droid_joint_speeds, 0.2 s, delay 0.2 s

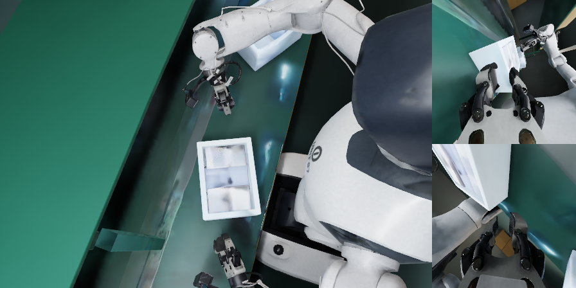R joints -8 -47 -5 -70 31 -8 86, 366 -180 138, -45 48 -75, 33 -69 -64, 23. L joints 125 -29 -76 -104 -9 -42 -5, 254 228 125, 60 -77 -20, -18 -37 91, 23. Camera 285 204 1091, 8 -26 -96, -95 -30 0

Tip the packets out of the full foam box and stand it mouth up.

[-0.28, 0.16, 0.05, -0.07, 0.19, -0.34, -0.51, 0.99, 0.09, 0.10, 0.08, -0.20, -0.58, 0.39, -0.08, 0.98]
